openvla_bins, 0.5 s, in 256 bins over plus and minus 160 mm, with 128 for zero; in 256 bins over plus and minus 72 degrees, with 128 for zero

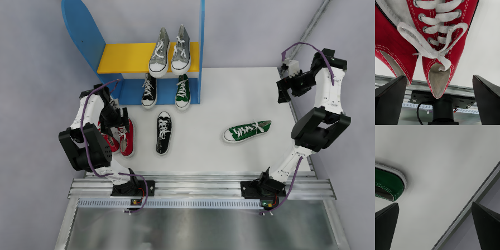R 477 -140 819, -21 7 98, 87 -45 22, 85. L -336 33 843, 2 45 89, 97 -24 10, 78. Camera 859, -3 -47 -88

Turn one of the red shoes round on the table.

128 128 128 128 128 128 255 136 168 171 122 131 128 229
